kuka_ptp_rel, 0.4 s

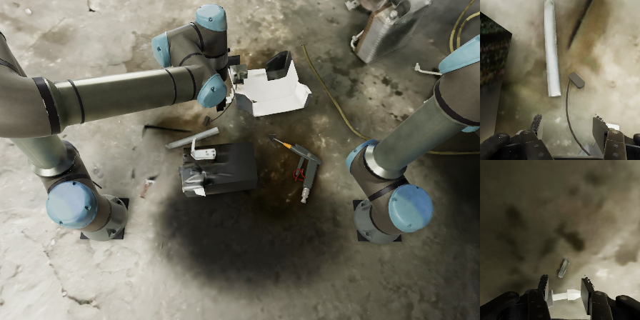R joints 26 -86 136 -150 -68 -65, 400 -723 66, 41 3 -91, -8 100 0, 40. L joints 34 -78 104 -111 -97 18, 371 80 137, -14 1 -99, 95 30 -13, 60. Camera -169 -2 976, 37 0 -93, 1 -100 0

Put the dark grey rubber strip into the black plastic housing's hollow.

R: GRIP(39.9)
L: PTP_REL {A1 -2.91, A2 -7.83, A3 16.45, A4 -11.62, A5 3.40, A6 -5.67}
L: GRIP(60.5)
